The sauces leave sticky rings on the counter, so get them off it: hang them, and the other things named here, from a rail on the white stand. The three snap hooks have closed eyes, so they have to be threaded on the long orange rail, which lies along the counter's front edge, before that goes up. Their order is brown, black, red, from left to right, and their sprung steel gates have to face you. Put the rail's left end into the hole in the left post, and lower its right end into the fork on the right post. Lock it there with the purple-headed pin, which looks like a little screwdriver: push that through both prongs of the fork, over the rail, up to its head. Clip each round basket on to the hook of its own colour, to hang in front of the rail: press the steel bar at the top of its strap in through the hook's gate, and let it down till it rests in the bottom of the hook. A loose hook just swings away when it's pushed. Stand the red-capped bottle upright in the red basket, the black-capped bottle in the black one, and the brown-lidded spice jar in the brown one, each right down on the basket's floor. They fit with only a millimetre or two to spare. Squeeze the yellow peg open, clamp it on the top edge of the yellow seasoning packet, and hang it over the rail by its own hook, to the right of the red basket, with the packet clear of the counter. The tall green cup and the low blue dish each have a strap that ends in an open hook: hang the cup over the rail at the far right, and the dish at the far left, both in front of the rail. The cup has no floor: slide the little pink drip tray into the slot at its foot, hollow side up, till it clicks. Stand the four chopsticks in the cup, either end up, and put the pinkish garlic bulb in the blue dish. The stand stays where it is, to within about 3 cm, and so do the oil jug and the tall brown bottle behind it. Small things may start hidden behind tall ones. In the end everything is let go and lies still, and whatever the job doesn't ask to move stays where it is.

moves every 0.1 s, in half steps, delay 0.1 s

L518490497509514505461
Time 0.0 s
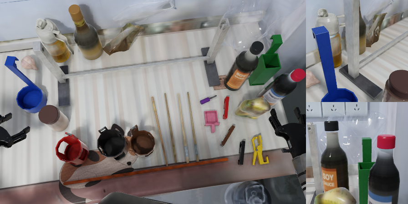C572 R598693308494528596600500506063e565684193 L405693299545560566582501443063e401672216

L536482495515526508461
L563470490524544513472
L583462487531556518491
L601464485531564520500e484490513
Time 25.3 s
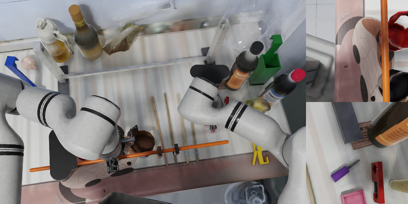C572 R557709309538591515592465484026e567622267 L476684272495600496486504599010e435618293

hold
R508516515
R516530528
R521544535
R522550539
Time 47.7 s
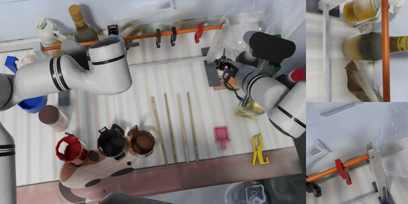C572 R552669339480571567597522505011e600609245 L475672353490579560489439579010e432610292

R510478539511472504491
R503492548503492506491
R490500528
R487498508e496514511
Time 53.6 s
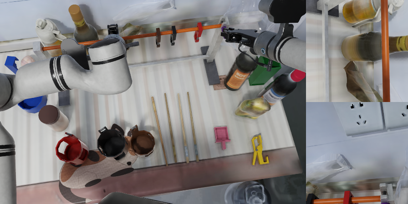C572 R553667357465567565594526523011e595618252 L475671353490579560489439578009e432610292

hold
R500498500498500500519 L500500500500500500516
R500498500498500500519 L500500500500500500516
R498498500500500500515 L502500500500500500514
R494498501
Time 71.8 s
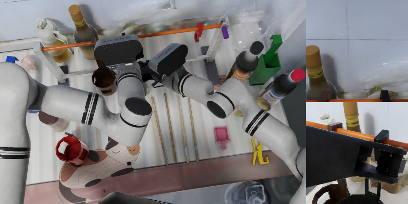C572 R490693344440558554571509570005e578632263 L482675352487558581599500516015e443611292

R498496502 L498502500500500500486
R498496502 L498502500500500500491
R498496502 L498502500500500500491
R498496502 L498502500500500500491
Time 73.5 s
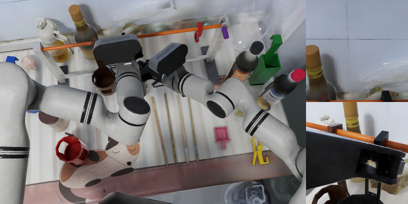C572 R490692345440558555571509569005e578632263 L481675352488558581599500515010e442611292

hold
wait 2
R501498506
R500498514502502498496
R498498516
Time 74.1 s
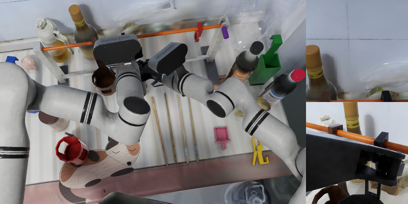C572 R490692346440558555572508569005e577632263 L481675352487558581599500515010e442611292

R496500511502502498496
R498502510
R496500513
R496500513
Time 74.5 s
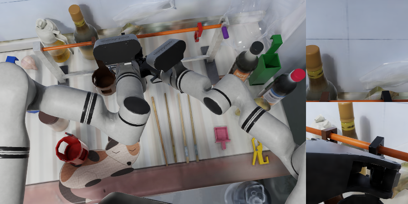C572 R490692349442558557573507568005e575632264 L481675352487558581599500515010e442611292

R496500511
R496500513
R498500512
R498504510
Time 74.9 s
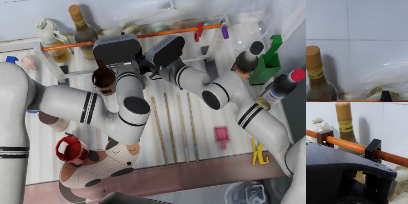C572 R489692351441558556573507569005e573633265 L481675352487557581599500516010e442611292

R498506510
R499510506
R498512500
R500512498
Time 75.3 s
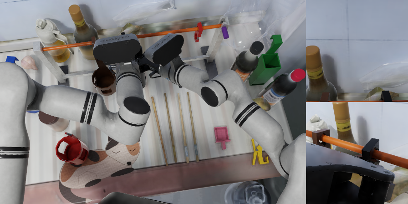C572 R489693352441558556572507569005e571634265 L481675352487558581599500516010e442611292

R502510500
R502506500
hold
hold
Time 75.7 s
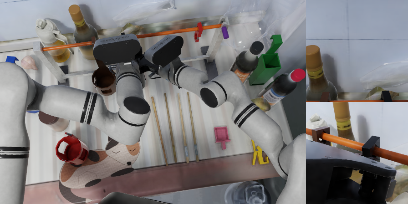C572 R489694352441558556573507568005e571635265 L481675352487558581599500516010e442611292

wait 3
R502502500498500500528 L500500500500500500516
R502502500500500500528 L500500500500500500516
R500502500500500500522 L500500500500500500513
R500502498500500498506
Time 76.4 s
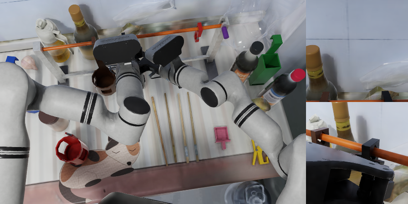C572 R489694352441558556573507568031e571635265 L481675352487558581599500515024e442611292

R502502498
hold
hold
hold
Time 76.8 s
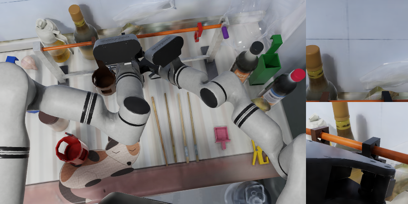C572 R489694352442558556573507568032e571635265 L481675352487558581599500515024e442610292

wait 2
L505484479
L508468456
R504478497 L507450436490518500506
R507456493 L501442425481536497506
R521424493503496495493 L487452441479546495500
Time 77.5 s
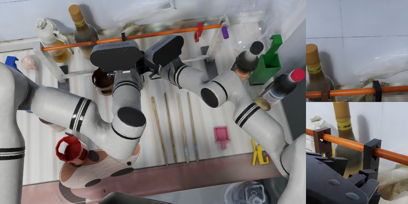C572 R490689350441559555572507569032e573630265 L484665338504565576600499496029e429604288

R535408489504492489493 L479476455477550495500
R562428497511478468495 L466492461479552493500
R581466500517464449500 L463498459480554491500
R595478500516466445500e506466497 L450512451485554492500
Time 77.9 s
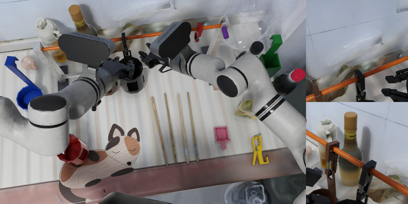C572 R501678349447568551559485580026e577621264 L481664329531574560591494459029e404598275

R595464500518468447500e507462495 L445520446490554489500e386498363
R604454509522470444500 L432534435494554489500e405524367
R610448516522474446500 L424540426498558484500e413582382
R608442518522476446500 L412550410502564484500e420638383
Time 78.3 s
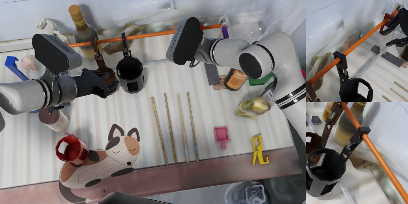C572 R521670350464578552527455585026e579612262 L472668318554574540567490427029e384603254

R605442514524478444500 L401554394507574479500e437674388
R586454517524482446500 L390554375509578476500e460674399
R570470520523484450500e507484491 L391548365510582472500e484652421
R536500525514490470500e497510505 L392540361510582472500e502616461
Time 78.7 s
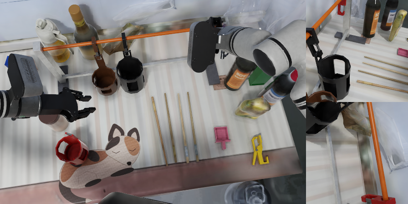C572 R540661355489577562491437577026e579605260 L452679297575566509518493402029e377626242

R513524530506496487500 L401532367508578474500e512578502
R501528518 L423534390505564481500
R499514504 L436542409506560487500
L467550440503538493500
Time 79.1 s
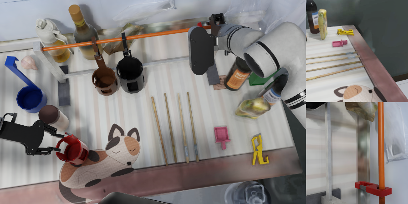C572 R541664358491577563488436576026e578607261 L436686277579557479475499403029e378638242

L497548468499518496500
L504528487502506498500
L501510496
hold
